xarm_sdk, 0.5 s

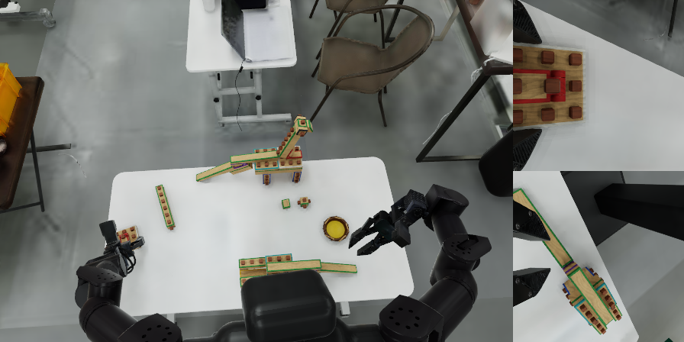R 311 -299 230, -29 62 -73, 57 72 39, 33. L 452 543 6, 48 14 -87, 28 -96 0, 95. Camera 7 38 1464, 45 -2 -89, -7 -100 -1
right.set_servo_cartesian([311.1, -299.3, 230.0, 151.8, -34.5, 158.3])
right.set_gripper_position(275)
left.set_servo_cartesian([451.9, 543.3, 6.0, 179.8, -30.0, 16.1])
left.set_gripper_position(784)

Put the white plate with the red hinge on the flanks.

right.set_servo_cartesian([310.9, -299.5, 229.9, 151.9, -34.5, 158.3])
right.set_gripper_position(276)
left.set_servo_cartesian([443.4, 520.2, 46.3, 179.9, -30.2, 10.7])
left.set_gripper_position(446)
